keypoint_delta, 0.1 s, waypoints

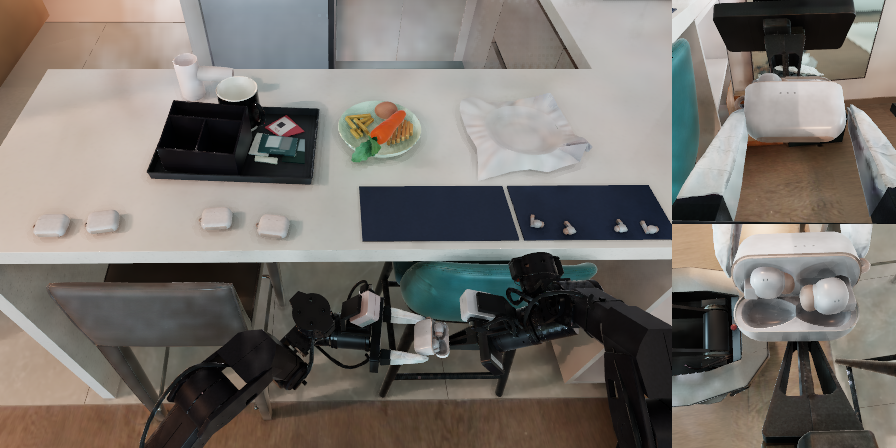R 193 735 327, -78 62 5, 9 4 99, 0. L 145 716 330, 99 -6 -11, -11 -1 -99, 60. Camera 749, 1 79 62, 100 -1 0

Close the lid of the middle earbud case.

R505479502501501506501500506 L500503500505501541496501461
